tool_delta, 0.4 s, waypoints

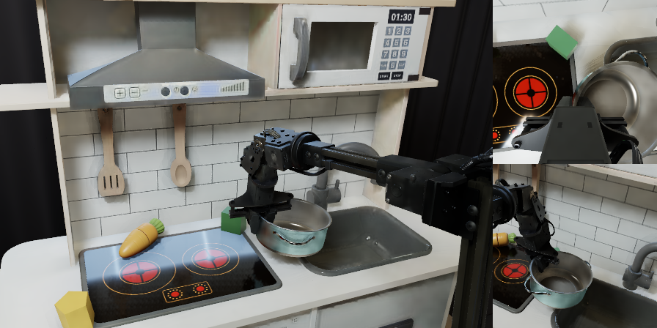R 33 354 625, -3 96 29, 96 -5 27, 7. Camera 480, 1 38 93, 100 -4 0

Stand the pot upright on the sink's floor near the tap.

R532615543482498541493
